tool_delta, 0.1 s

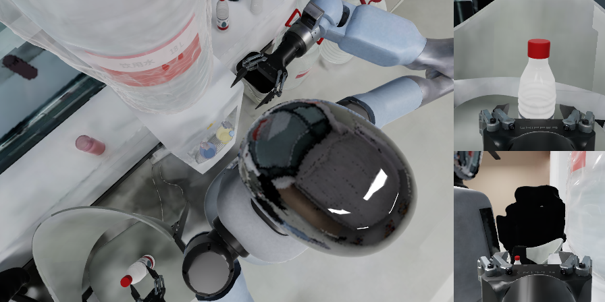R 44 540 236, -69 9 -72, -72 0 69, 82. L -329 918 -311, -70 35 62, 67 0 75, 82. Camera 1467, 0 98 18, 100 0 0

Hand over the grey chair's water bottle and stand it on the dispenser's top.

R500500500500500500501 L503503523499501500496
